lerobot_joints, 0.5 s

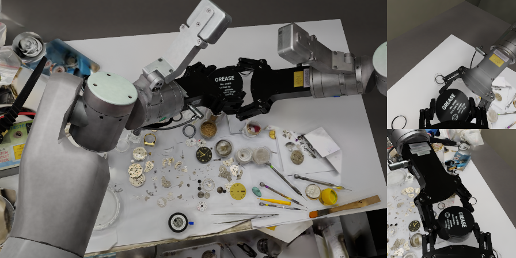R joints 32 34 -36 -69 19 15 52, 529 -137 73, 37 75 -56, 90 -44 0, 69. L joints -61 9 71 -47 -48 27 -42, 539 -118 92, 13 -80 -58, -92 -32 24, 64. Camera 351 90 702, 21 -21 -96, -37 -92 12
{"right_j1.pos": 31.7, "right_j2.pos": 34.3, "right_j3.pos": -35.8, "right_j4.pos": -69.2, "right_j5.pos": 19.3, "right_j6.pos": 14.7, "right_j7.pos": 51.5, "right_grip.pos": 98, "left_j1.pos": -61.0, "left_j2.pos": 9.5, "left_j3.pos": 71.4, "left_j4.pos": -46.7, "left_j5.pos": -48.3, "left_j6.pos": 27.0, "left_j7.pos": -41.7, "left_grip.pos": 92}

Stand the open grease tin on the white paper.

{"right_j1.pos": 32.1, "right_j2.pos": 33.7, "right_j3.pos": -36.0, "right_j4.pos": -68.9, "right_j5.pos": 19.1, "right_j6.pos": 14.8, "right_j7.pos": 51.1, "right_grip.pos": 24, "left_j1.pos": -61.0, "left_j2.pos": 9.5, "left_j3.pos": 71.4, "left_j4.pos": -46.7, "left_j5.pos": -48.3, "left_j6.pos": 27.0, "left_j7.pos": -41.6, "left_grip.pos": 33}
